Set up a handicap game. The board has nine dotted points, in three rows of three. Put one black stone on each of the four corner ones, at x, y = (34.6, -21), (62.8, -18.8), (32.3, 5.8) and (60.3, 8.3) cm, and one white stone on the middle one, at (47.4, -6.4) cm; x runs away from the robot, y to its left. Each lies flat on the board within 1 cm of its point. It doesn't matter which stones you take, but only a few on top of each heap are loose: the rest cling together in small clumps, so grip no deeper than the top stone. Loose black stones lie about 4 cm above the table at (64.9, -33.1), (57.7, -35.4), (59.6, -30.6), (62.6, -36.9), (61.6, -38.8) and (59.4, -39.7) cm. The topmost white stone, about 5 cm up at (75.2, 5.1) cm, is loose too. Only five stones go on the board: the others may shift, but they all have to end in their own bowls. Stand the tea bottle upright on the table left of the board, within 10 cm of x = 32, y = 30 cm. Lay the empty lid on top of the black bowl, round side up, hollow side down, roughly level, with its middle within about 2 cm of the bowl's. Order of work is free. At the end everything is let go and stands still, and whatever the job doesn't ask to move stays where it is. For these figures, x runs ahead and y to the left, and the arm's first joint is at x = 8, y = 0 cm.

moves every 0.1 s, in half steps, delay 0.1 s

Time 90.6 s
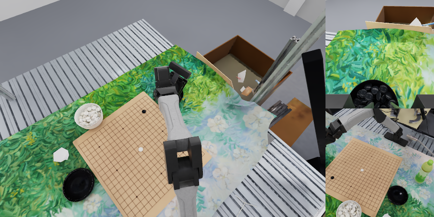C560 R518674378543557570582508443029

R457480511510472483500
R469480524512478487500
R480482532513484490500
R488478529513490495500
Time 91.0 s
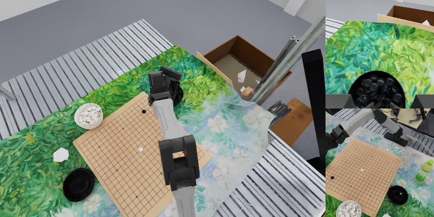C560 R513677378540555573588500452028

R492494529509492496500
R494506528507494497500
R493510526506496498500
R496520523
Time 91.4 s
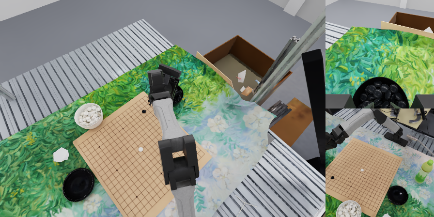C560 R512676382539551577589501454028

R497522520
R498516516
R498514516
R498510516
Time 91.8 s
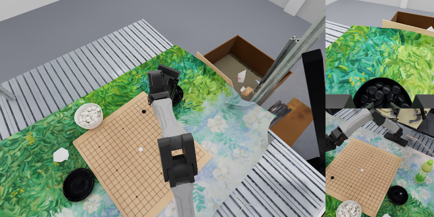C560 R512678383539551576589500455028

R497510519
R496512517
R498512516
R497512514
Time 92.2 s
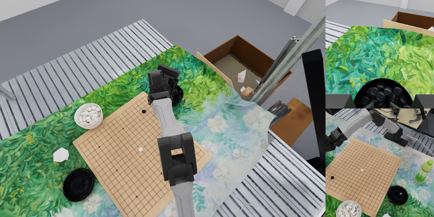C560 R512679384539551577589500455028

R499510513
R499510513
R500508511
R500508511
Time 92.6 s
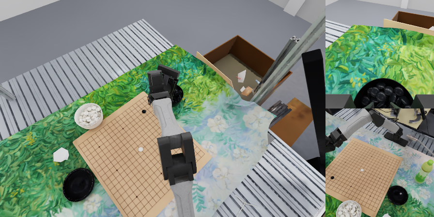C560 R512680385539551577589500455028

R500508511
R500508511
R501508508
R502504506
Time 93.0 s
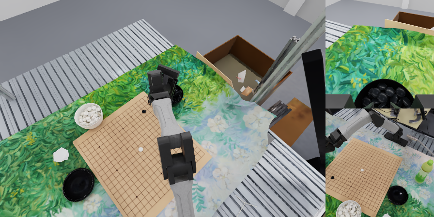C560 R511680385538551577590500456028

R502500504
hold
hold
hold
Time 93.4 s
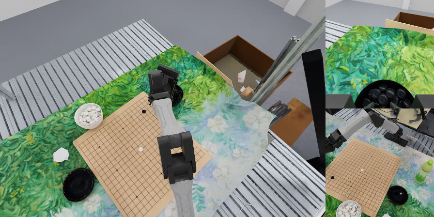C560 R512681386538550578590500456028

hold
R503504503500502500500
R505508507
R508512510
R511516511500504500500
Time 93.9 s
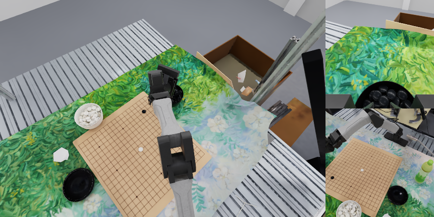C560 R512681387538550578590501456028

R509512507
R509512507
R507510506
R507508506
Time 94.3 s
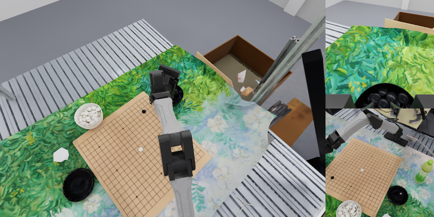C560 R513683389539550578589501455028

R507508506
R506506504
R505506502500502500500
R503504501
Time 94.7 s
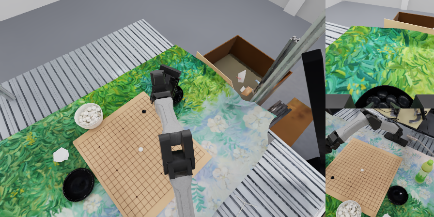C560 R514684390539549578589501455028

R502504499
hold
hold
hold
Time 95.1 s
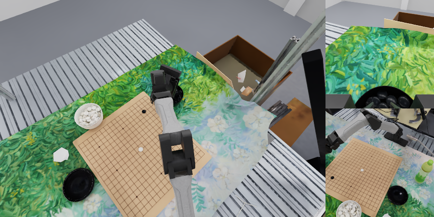C560 R514684390539549578589501454028

hold
R502506499
R502508499
R501512497498502501500
R501514497
R503516497496502500500
R503514497
R503512497
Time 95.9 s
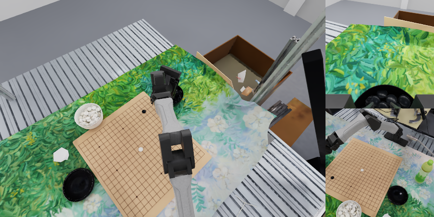C560 R514686390539550577589501454028

R502510495
R502508495
R502510495
R502510495
R502512495
R502512495
R502512495
R502510495
R502510495
R502510495
R502510495
R502510495
R502508495
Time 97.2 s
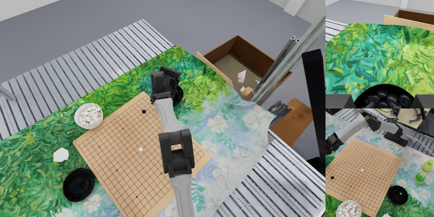C560 R514687390539550577589500454028

R502508495
R501504497
hold
hold
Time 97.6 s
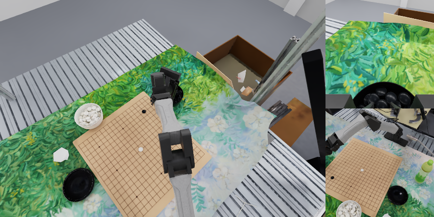C560 R514689390540551576589500454028

hold
hold
R500498500498500501488
R500500500498500501488
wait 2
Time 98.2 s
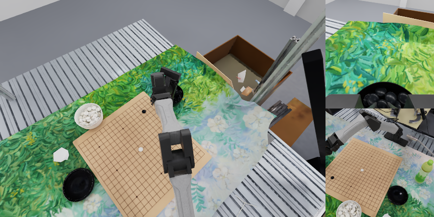C560 R514689389540551576589500454018

hold
hold
hold
hold
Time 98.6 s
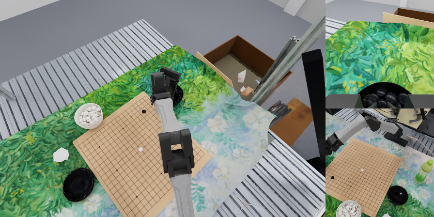C560 R514689390540551576589500454018

hold
hold
R501488502502498499495
R499480503504500500495
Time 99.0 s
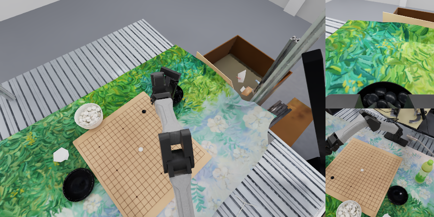C560 R514689389540552576589500454018

R500454504509500501495
R498428505513500501509
R497390508519498503500
R493352509526498505500
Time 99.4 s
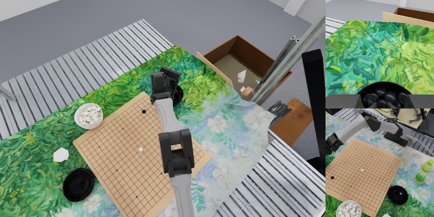C560 R514689389540551576589500454018

R493356509526498505500
R467364503524492505500
R439388492519486503500
R419410485514480503500
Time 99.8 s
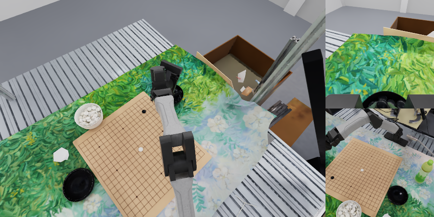C560 R514675390539546579589504454018

R400430476512476502500
R387438470509472501500
R387440470509470501500
R417436482512476502500
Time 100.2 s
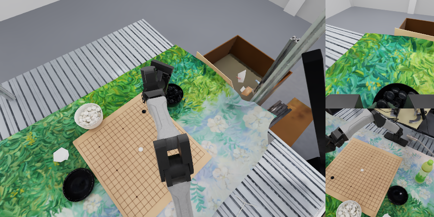C560 R502672387532546583592505462018

R425436474512474502500
R426438465512472502500
R417440454512468502500
R431438468513472501500
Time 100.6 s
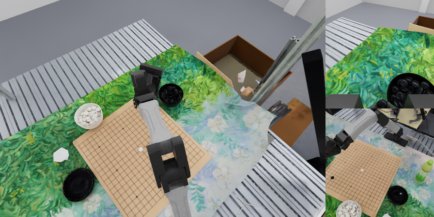C560 R491672382523548585596504472018

R422440462514468503500
R421446454514464503500
R425452444513462501500
R420452440513460501500
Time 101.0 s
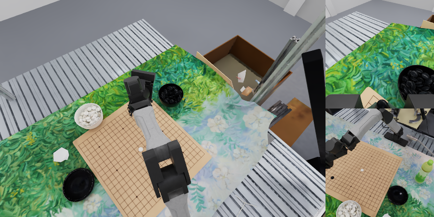C560 R482673374512550586599504484018

R416450441514458503500
R414450438515456505500
R416452437515456505500
R415454435514456503500
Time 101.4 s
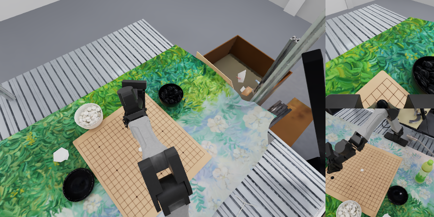C560 R473675364497551586600503502018

R415456435514456503500
R415456433514456503500
R418460430514456503500
R418460432515456505500
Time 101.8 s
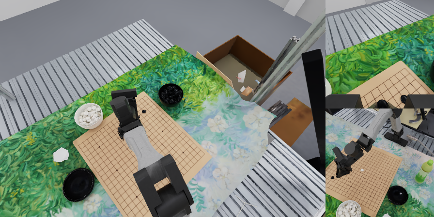C560 R462676353481552583598503520018

R420460431515456505500
R420462431514456503500
R419462429514456503500
R419462427514456503500
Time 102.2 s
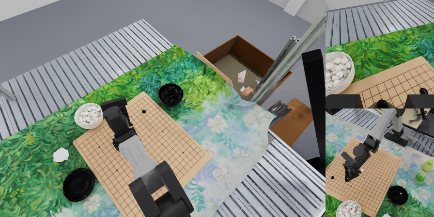C560 R452678342467553578593502538018

R422464424513456506500
R424466425513456506500
R425472427513458506500
R426478429513460506500
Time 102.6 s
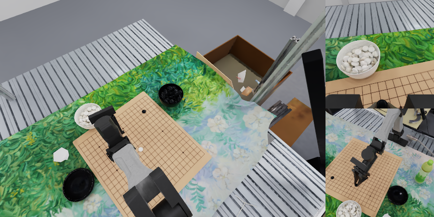C560 R442680331453554570584502555018

R428484428513460506500
R436498438513466506500
R447508450513472506500
R462508466511480506500
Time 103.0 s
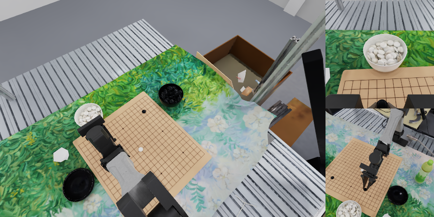C560 R432683321442553562574502567018

R471520477510484504500
R479526480508488503500
R482520482508490503500
R484516481508490503500
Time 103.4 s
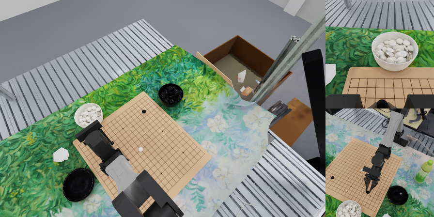C560 R430687319439552560571502570018

R481508484508490503500
R484502487508492503500
R484504487508492503500
R486504486508492503500
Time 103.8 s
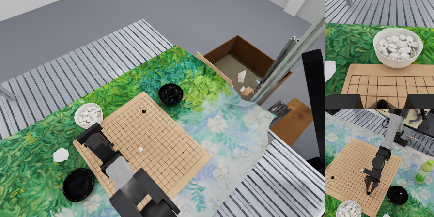C560 R429690318439552560570502571018

R486506486508492503500
R490508485507492501500
R490504485507492501500
R490502485507492501500
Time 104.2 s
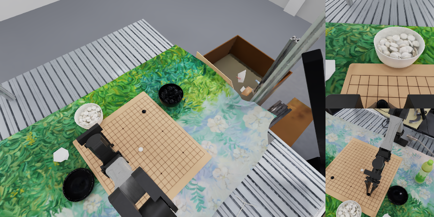C560 R428692318438551560570502571018

R490500485507494501500
R490500485507494501500
R491500484507494501500
R492500486505494502500
